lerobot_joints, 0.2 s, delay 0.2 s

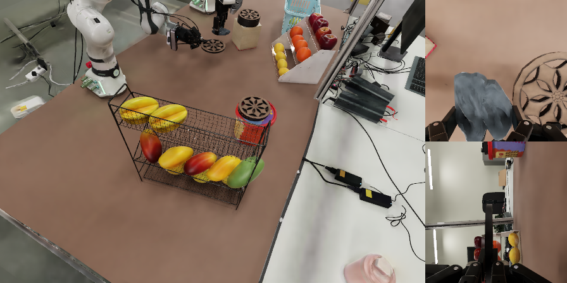R joints 69 33 17 -132 -98 83 -107, 294 -83 142, 100 2 -2, -2 -1 -100, 10. L joints -28 20 -32 -113 13 130 -69, 331 24 173, 0 -1 -100, 6 -100 1, 75. Camera 855 -1143 871, -23 54 -81, 88 47 6
{"right_j1.pos": 69.1, "right_j2.pos": 32.7, "right_j3.pos": 17.5, "right_j4.pos": -132.4, "right_j5.pos": -97.8, "right_j6.pos": 83.0, "right_j7.pos": -107.2, "right_grip.pos": 12, "left_j1.pos": -27.8, "left_j2.pos": 20.3, "left_j3.pos": -31.6, "left_j4.pos": -113.3, "left_j5.pos": 13.2, "left_j6.pos": 130.4, "left_j7.pos": -69.2, "left_grip.pos": 86}

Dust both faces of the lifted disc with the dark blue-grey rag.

{"right_j1.pos": 71.1, "right_j2.pos": 34.6, "right_j3.pos": 18.2, "right_j4.pos": -130.2, "right_j5.pos": -98.1, "right_j6.pos": 81.1, "right_j7.pos": -107.0, "right_grip.pos": 0, "left_j1.pos": -29.6, "left_j2.pos": 21.2, "left_j3.pos": -30.2, "left_j4.pos": -111.1, "left_j5.pos": 13.4, "left_j6.pos": 128.9, "left_j7.pos": -69.8, "left_grip.pos": 40}
